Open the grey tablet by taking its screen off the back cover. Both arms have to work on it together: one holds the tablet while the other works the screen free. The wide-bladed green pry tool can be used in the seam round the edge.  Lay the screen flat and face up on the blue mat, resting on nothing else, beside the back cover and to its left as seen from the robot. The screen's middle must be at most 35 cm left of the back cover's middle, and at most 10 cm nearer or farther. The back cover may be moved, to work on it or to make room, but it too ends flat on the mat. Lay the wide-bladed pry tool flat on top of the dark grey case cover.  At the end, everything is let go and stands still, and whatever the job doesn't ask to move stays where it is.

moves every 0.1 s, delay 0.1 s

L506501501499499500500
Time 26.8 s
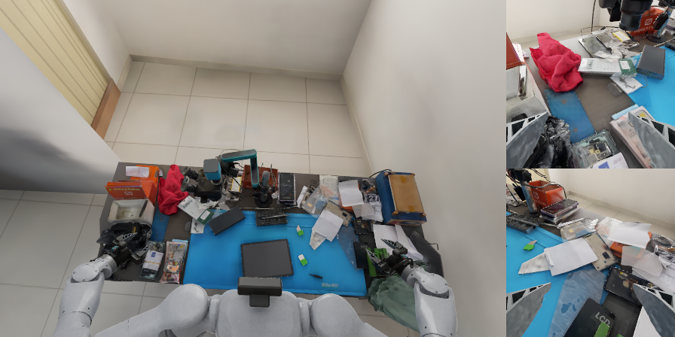C562 R628780309461556573587497549082e614706207 L382783314542559569586500448083e389693221

L511502502498498500500
L515502502498498500500
L515502502498498500500
L515502501498498500500
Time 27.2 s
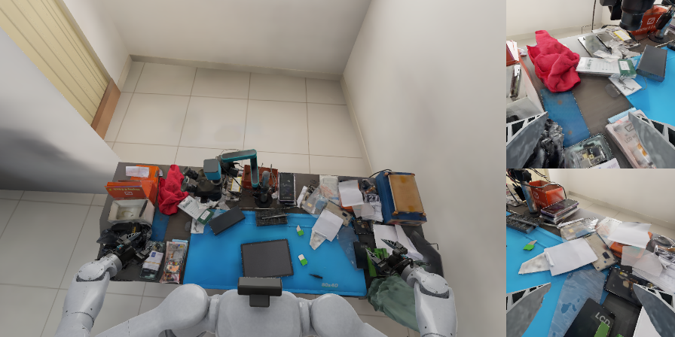C562 R628780309461556573587497549082e614706207 L386784315539561569587499451083e390692220

L514502502498498500500
L514502502498498500500
L515502502498498500500
L510501500
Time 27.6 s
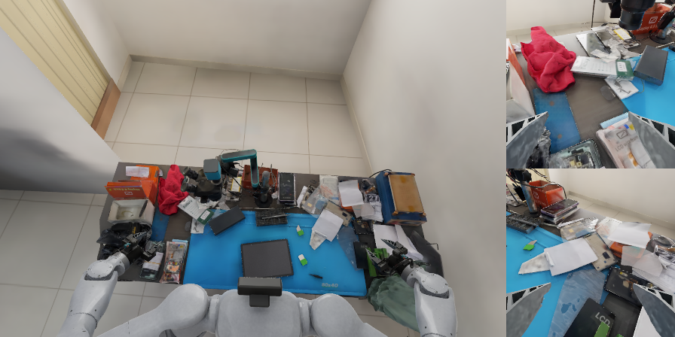C562 R628780309461556573587497549082e614706207 L392785316537563569589498454083e390691219

L510501501498499500500
L511502502498497501500
L515501502498498500500
L515502501498498500500
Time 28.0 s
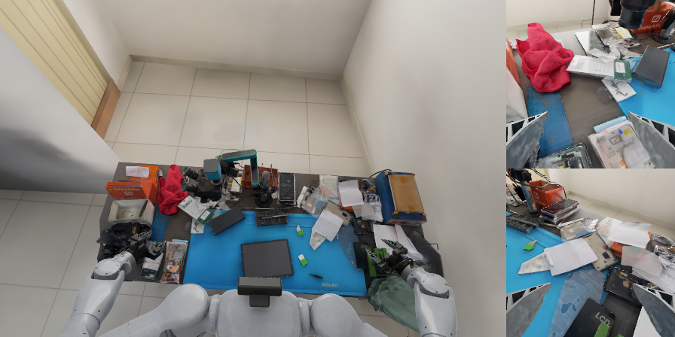C562 R628780309461556573587497549082e614706207 L396785316535565568590497457083e391690218

L514502502498498500500
L516502502498498500500
L515501503498497500500
L515501502498497499500
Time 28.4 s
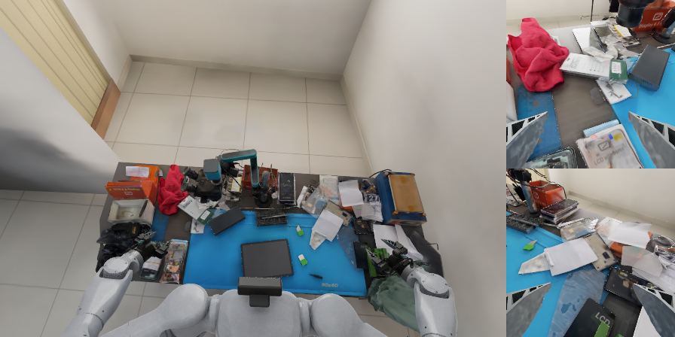C562 R628780309461556573587497549082e614706207 L402786317532567567592496460083e391689218

L510501501
L510501501499499500500
L512502502498498500500
L515502502498498500500
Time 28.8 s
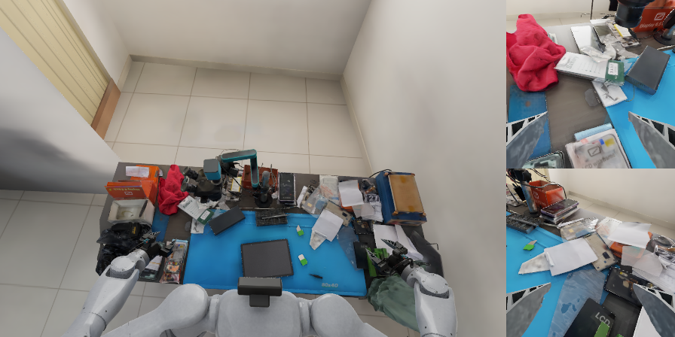C562 R628780309461556573587497549082e614706207 L407787318530568567593495463083e391689218

L515502503498498500500
L516502503497498500500
L517502503498498500500
L517502503498498499500
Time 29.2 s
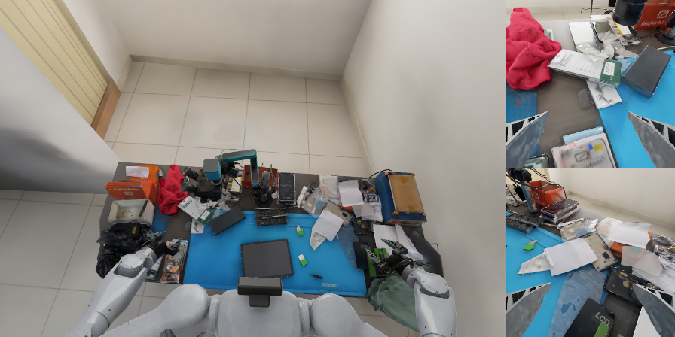C562 R628780309461556573587497549082e614706207 L412788319527571565594494467083e391689219

L516502502498498499500
L511501502
L511501502499499500500
L513502502498498500500
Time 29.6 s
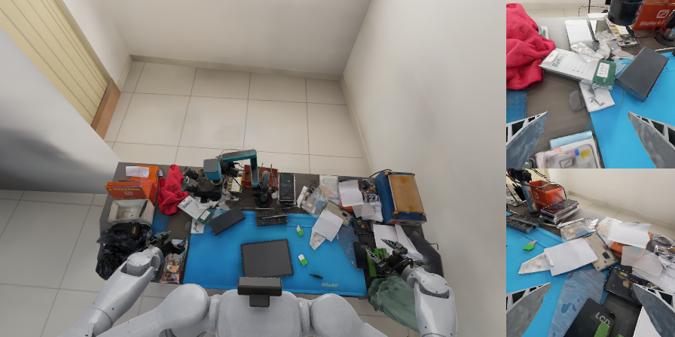C562 R628780309461556573587497549082e614706207 L417789319526572564595493469083e390690220

L517501503498498499500
L516501503498498499500
L516501503498498500500
L516501504498498500500
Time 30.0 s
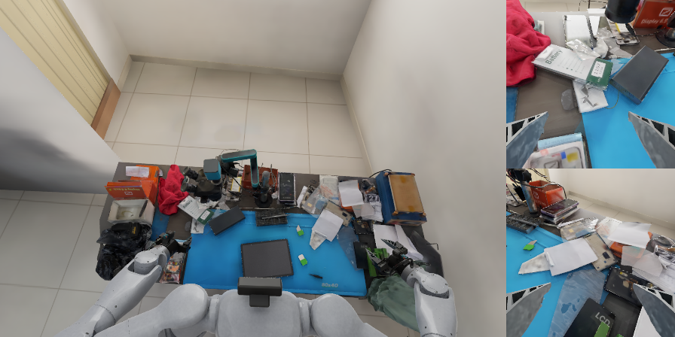C562 R628780309461556573587497549082e614706207 L422790320523574563596492473083e389692222

L517501504498499500500
L517501503498498500500
L512500502
L512501502
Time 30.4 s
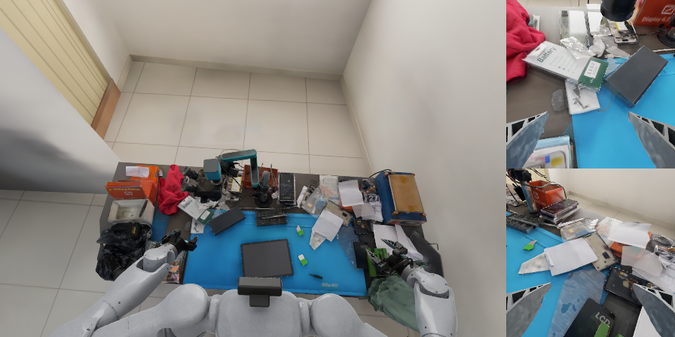C562 R628780309461556573587497549082e614706207 L428791321521576561597492477083e388694225

L512502502499498500500
L517502501498498499500
L518501501498498499500
L516502502498498500500
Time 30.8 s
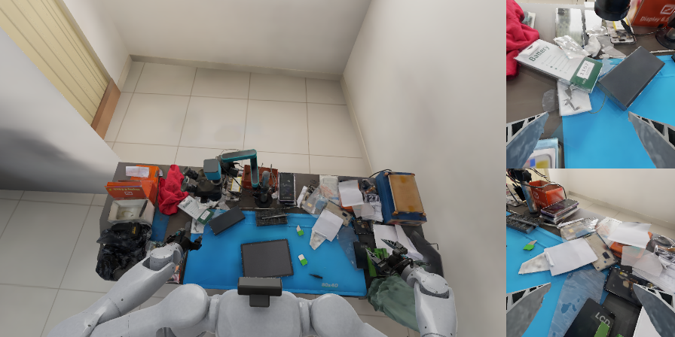C562 R628780309461556573587497549082e614706207 L433792321519578560598491480083e386696228

L517502502498499500500
L517502502498498499500
L517501502498498499500
L511500501
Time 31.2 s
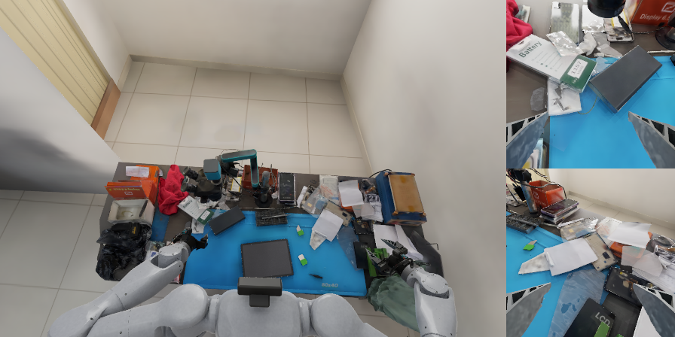C562 R628780309461556573587497549082e614706207 L439793321517579558598491484083e385699233

L511500501499499500500
L512502501498498500500
L518501501498499499500
L517501501498498500500
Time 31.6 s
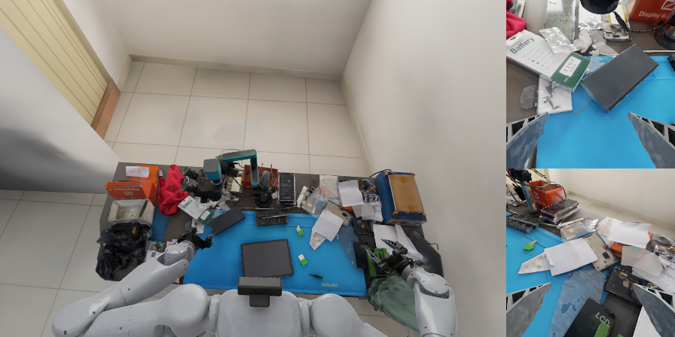C562 R628780309461556573587497549082e614706207 L443793321516581556599490487083e384702237

L518501501498498500500
L518501501498499499500
L517501501498499499500
L516500502499498500500
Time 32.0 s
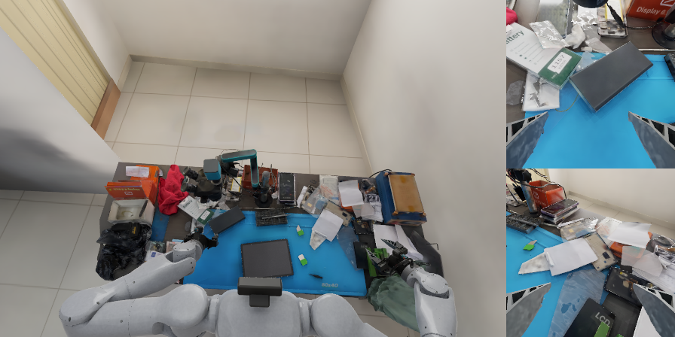C562 R628780309461556573587497549082e614706207 L449794321514583554599490490083e383706245

L517500501499498500500
L518501500498499499500
L517501500498499499500
L516501500499498500500
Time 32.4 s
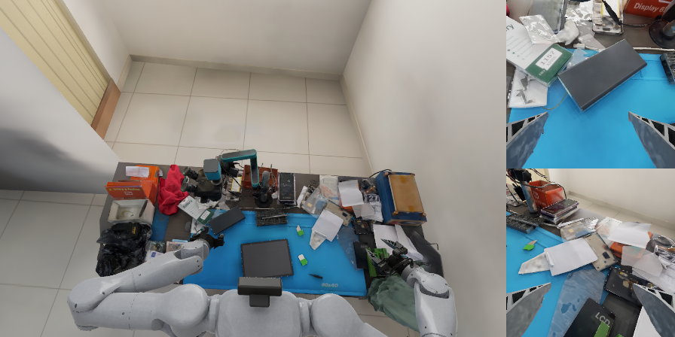C562 R628780309461556573587497549082e614706207 L455795321512585552599490494083e384710252

L517501500499498500500
L518501499498499500500
L517501499498499500500
L517501499498498499500
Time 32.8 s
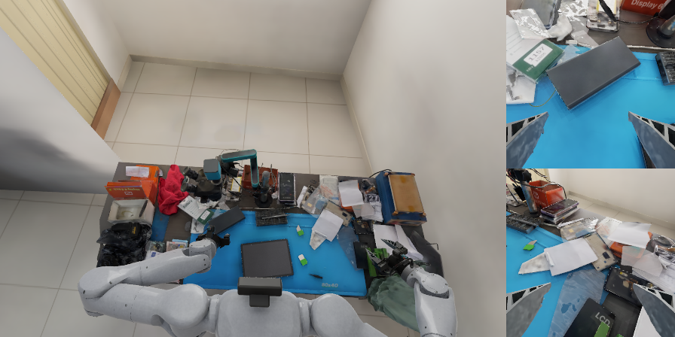C562 R628780309461556573587497549082e614706207 L461796321510586550599490498083e385714261

L516501499
L515501500499499500500
L515502499498498500500
L516502499498498500500
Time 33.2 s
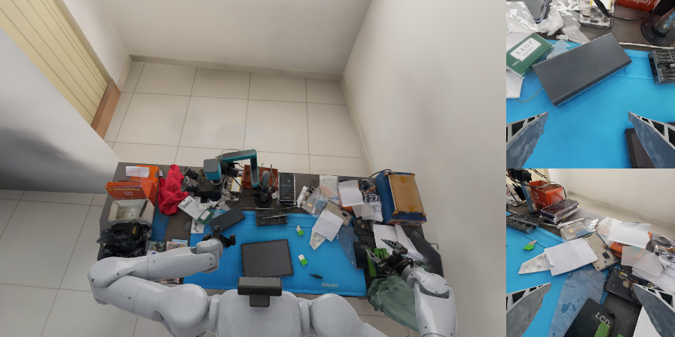C562 R628780309461556573587497549082e614706207 L467796320509587548599490501083e388718268

L516502499
L516502499498499500500
L516502498498498500500
L516501499499498500500
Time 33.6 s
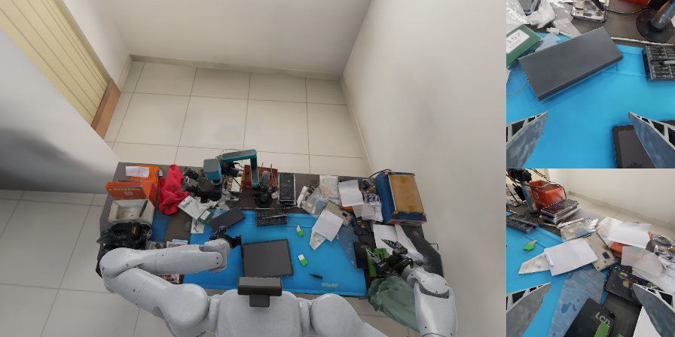C562 R628780309461556573587497549082e614706207 L473797319507588546599490504083e392723276

L516502498498499499500
L515502498498498499500
L515502498498498500500
L516502497498499500500
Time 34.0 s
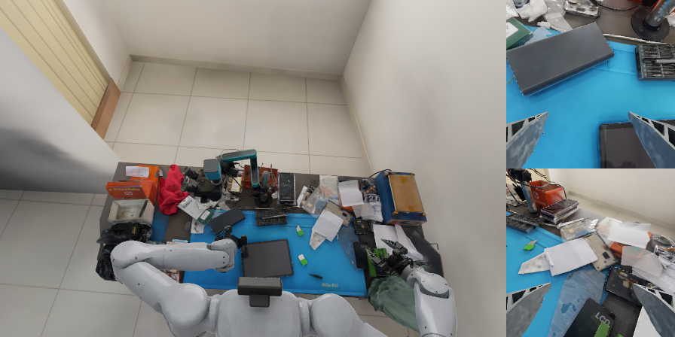C562 R628780309461556573587497549082e614706207 L479798318506590544599490507083e397726283

L516501498498498500500e516501522
L515502497e516498523
L515501499499499501500
L514501498
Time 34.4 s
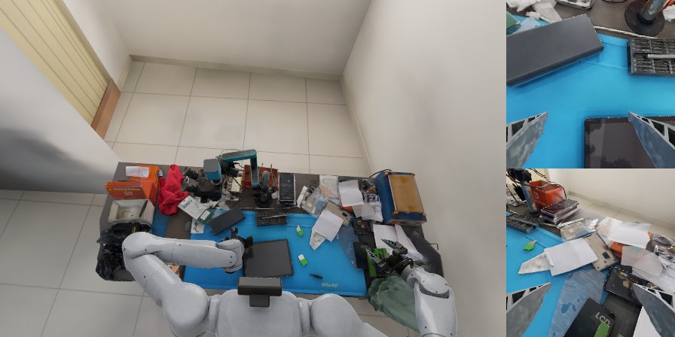C562 R628780309461556573587497549082e614706207 L485799317505591542599490510083e403727291

L510500500
L509501499499499499500e511492515
L511501498498497500500e516490519
L514500499
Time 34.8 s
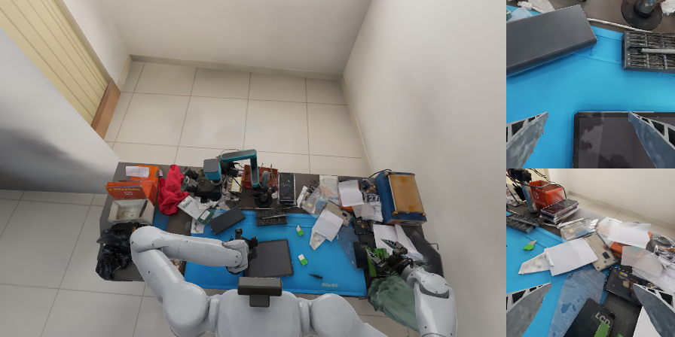C562 R628780309461556573587497549082e614706207 L489799315504592540599490513083e409727296

L515501498499499500500
L515502497498498500500e520491518
L515501497e522487520
L514499500500499501500
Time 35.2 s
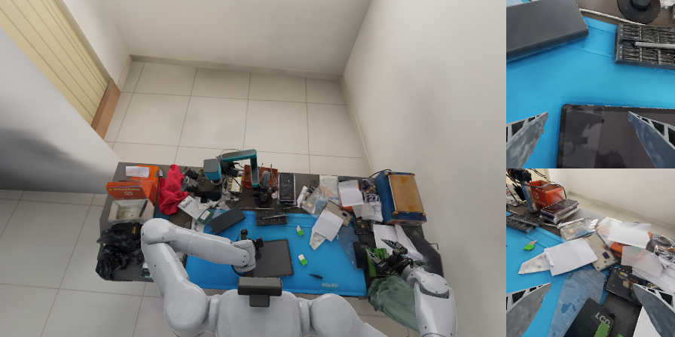C562 R628780309461556573587497549082e614706207 L495800314503593537598491516083e416726303

L514501498499498500500
L510501498e515488512
L510501497498499500500e517484513
L511500500
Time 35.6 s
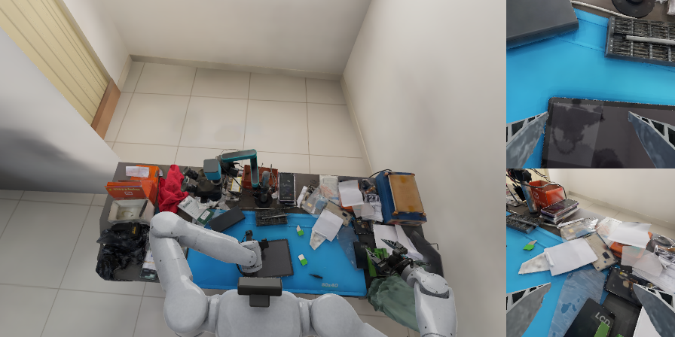C562 R628780309461556573587497549082e614706207 L500800312502594535598491518083e424723308

L514501499499499500500
L514502497498498500500e522490511
L515501497e524485513
L514499500500499501500
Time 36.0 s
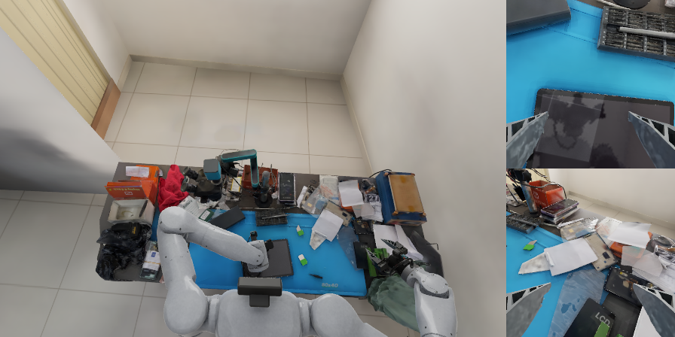C562 R628780309461556573587497549082e614706207 L505801311501594533597492521083e431720312

L514501498499498501500
L515501497499498500500
L510501497e517485507
L510501497498499500500e519481507
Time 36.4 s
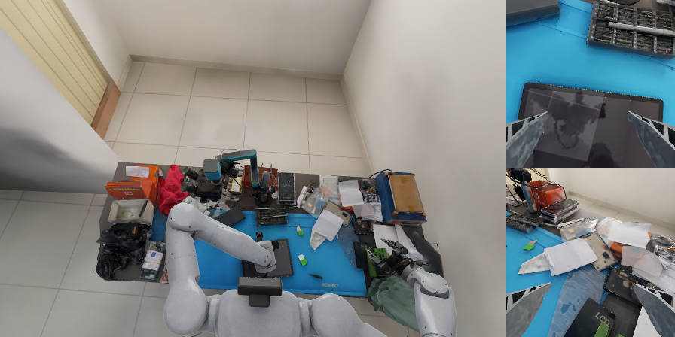C562 R628780309461556573587497549082e614706207 L510801309500595531597492523083e439719314

L511500501500498501500
L514501499499498500500
L514501497498498500500
L514501496e519495503
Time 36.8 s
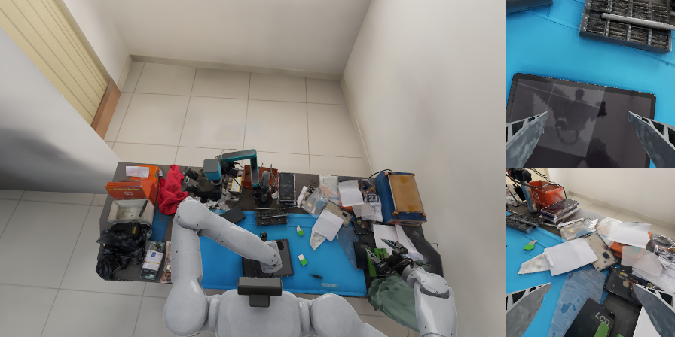C562 R628780309461556573587497549082e614706207 L515802308499595530596493526083e446715316

L515501496498498500500e520494503
L514501498
L515501498499498500500
L510501497
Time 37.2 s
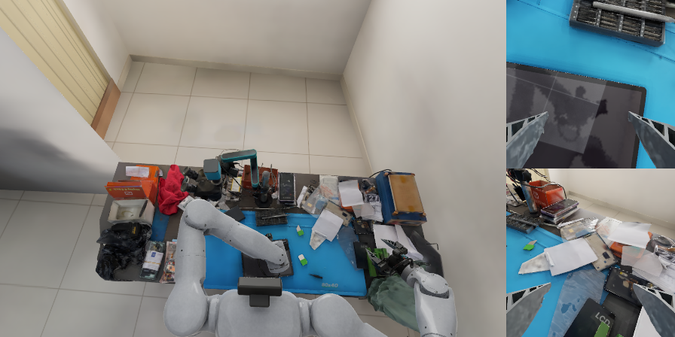C562 R628780309461556573587497549082e614706207 L521802306498596527596494528083e452714317

L510501498499499500500
L512501497498498500500
L515501496498498500500
L515502496498498500500
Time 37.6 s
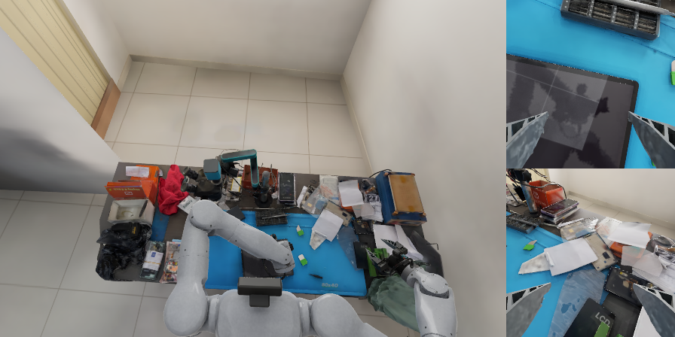C562 R628780309461556573587497549082e614706207 L525803305497597525595495531083e457716316

L515502495498498500500
L514502495498498500500
L515501495498498500500
L515501496498497500500
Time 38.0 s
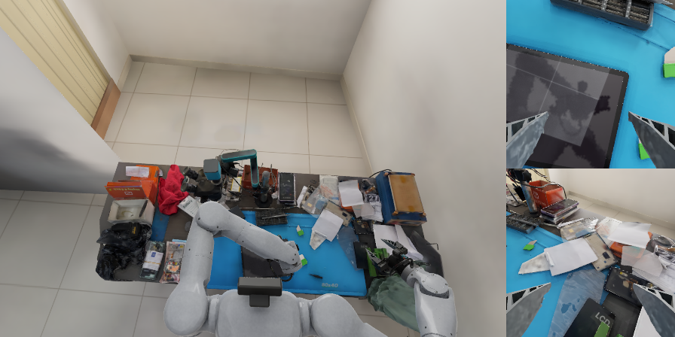C562 R628780309461556573587497549082e614706207 L531803303497597523594496533083e462718316

L510501497
L509501497
L512502496498498500500
L515502496498498500500
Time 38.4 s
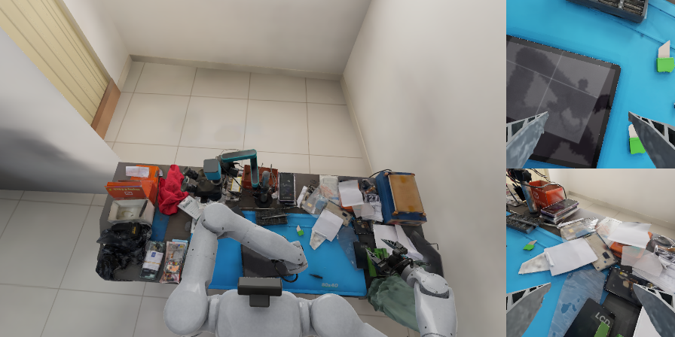C562 R628780309461556573587497549082e614706207 L536804302496598521593496536083e466719315

L515502496498498500500
L514502495498498500500
L514502495498498500500
L514502495498498500500
